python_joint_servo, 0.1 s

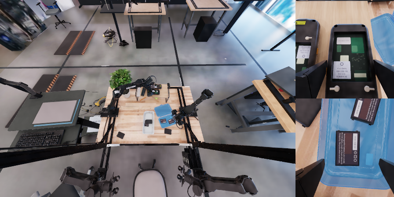R joints 37 59 26 -39 5 14, -105 -295 65, -12 30 -95, 93 38 0, 78. L joints 28 124 112 -44 18 25, 202 -55 182, -4 -62 -78, -100 6 0, 69. Camera -311 12 1051, 44 0 -90, -1 -100 -1
right.servo_j([0.654, 1.026, 0.451, -0.678, 0.084, 0.247])
right.gripper.move(0.078)
left.servo_j([0.485, 2.165, 1.963, -0.765, 0.315, 0.439])
left.gripper.move(0.069)

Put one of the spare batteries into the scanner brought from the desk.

right.servo_j([0.652, 1.023, 0.448, -0.676, 0.083, 0.247])
right.gripper.move(0.079)
left.servo_j([0.478, 2.182, 1.963, -0.752, 0.309, 0.417])
left.gripper.move(0.055)
